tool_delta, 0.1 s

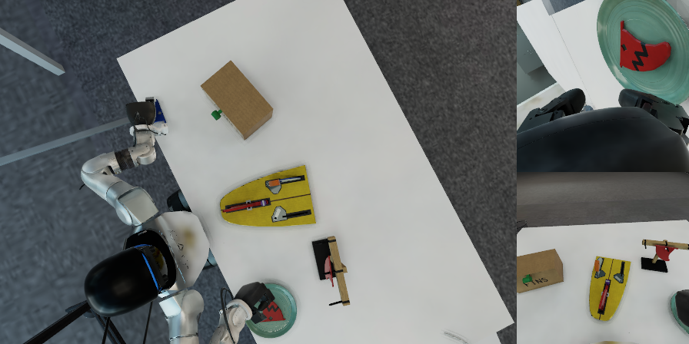R 18 946 -377, 49 52 -69, 4 78 62, 35, tips -24 60 122, -24 109 123, -53 48 55. L -366 1037 240, 0 99 13, 12 -13 98, 17, tips 22 71 119, 28 105 118, 58 47 55. Camera 1049, 0 100 4, 100 0 0

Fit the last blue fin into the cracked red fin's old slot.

R500500500500500500506t500500500i500500500m500500500 L510490504503500494501t500500500i500501500
